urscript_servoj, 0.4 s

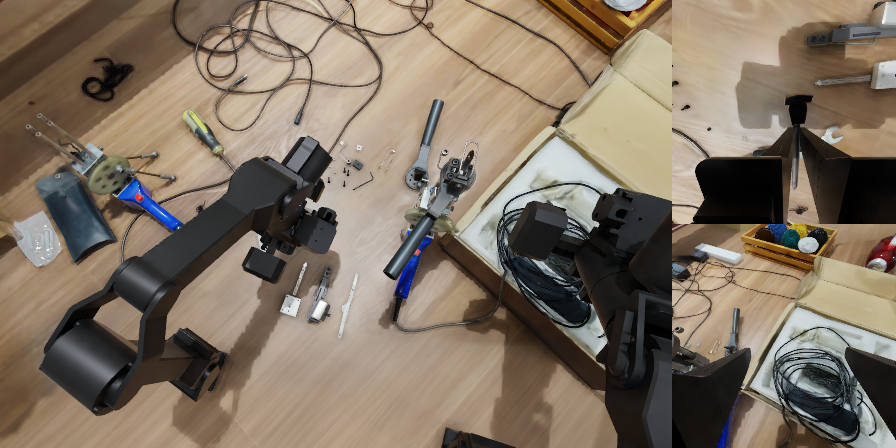R joints 1 69 73 -45 0 1, 345 -227 283, 75 0 -66, -1 -100 -1, 86. L joints -16 92 59 -57 0 81, 261 156 63, 1 -1 -100, -99 12 -1, 5. Camera 116 24 778, 25 8 -96, 30 -95 0
servoj([0.0106, 1.2045, 1.2726, -0.7918, 0.0078, 0.0189]) # right
rq_move(0) # right
servoj([-0.2783, 1.6058, 1.0385, -0.9895, 0.0067, 1.4097]) # left
rq_move(241) # left

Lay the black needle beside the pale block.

servoj([-0.3429, 1.3982, 0.8382, -0.9949, -0.0070, 2.1315]) # left
rq_move(255) # left
